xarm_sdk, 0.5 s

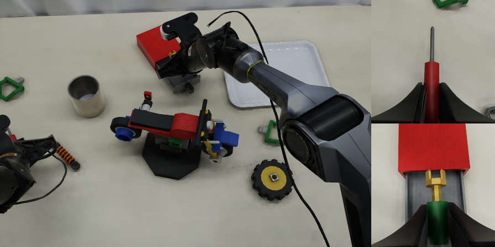R 515 -16 66, 47 26 -84, 49 -87 0, 19. L 309 339 49, 61 33 -72, 47 -88 -1, 14. Camera -6 20 737, 47 -5 -88, -4 -100 4
right.set_servo_cartesian([514.7, -15.5, 65.6, 179.8, -32.8, 29.5])
right.set_gripper_position(158)
left.set_servo_cartesian([308.8, 339.2, 48.7, -179.0, -43.7, 27.3])
left.set_gripper_position(121)

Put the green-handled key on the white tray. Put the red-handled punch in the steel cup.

right.set_servo_cartesian([522.3, -96.1, 88.0, 179.9, -31.5, 27.6])
right.set_gripper_position(0)
left.set_servo_cartesian([306.5, 337.1, 57.7, -179.5, -42.9, 27.6])
left.set_gripper_position(0)
